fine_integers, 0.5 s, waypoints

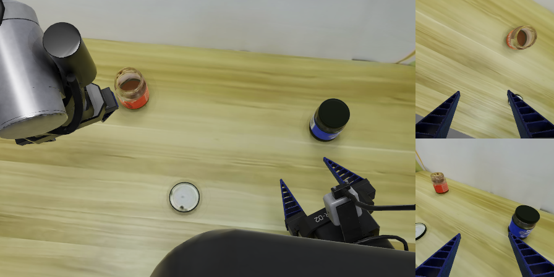R 328 -114 102, 80 50 -34, 55 -84 6, 79. L 339 249 178, 16 9 -98, 49 -87 0, 77. Camera 123 22 884, 30 4 -95, 12 -99 0
32758,-11414,10228,-22492,-7217,-16123,7932,33853,24893,17779,-29820,-7901,-2739,7715

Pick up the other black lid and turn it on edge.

29388,2678,6215,-22656,-12732,-10040,7842,33853,24896,17773,-29822,-7896,-2737,7756
